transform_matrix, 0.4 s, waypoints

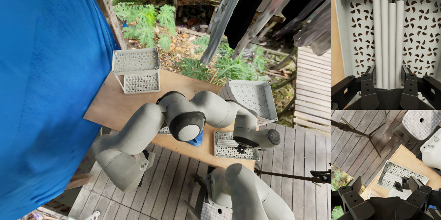R 143 -525 362, 0 0 -100, -51 86 0, 85. L 238 -357 21, 0 0 -100, -99 -14 0, 44. Camera 60 87 922, 33 7 -94, 21 -98 0
right matrix: -0.861 -0.508 0.002 0.143 -0.508 0.861 -0.004 -0.525 0.000 -0.005 -1.000 0.362; gripper: 0.085
left matrix: 0.137 -0.991 0.004 0.238 -0.991 -0.137 0.001 -0.357 0.000 -0.005 -1.000 0.021; gripper: 0.044

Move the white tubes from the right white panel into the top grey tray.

right matrix: -0.861 -0.508 0.001 0.143 -0.508 0.861 -0.004 -0.525 0.001 -0.004 -1.000 0.361
left matrix: 0.126 -0.992 -0.006 0.238 -0.992 -0.126 -0.002 -0.352 0.001 0.006 -1.000 0.025; gripper: 0.003
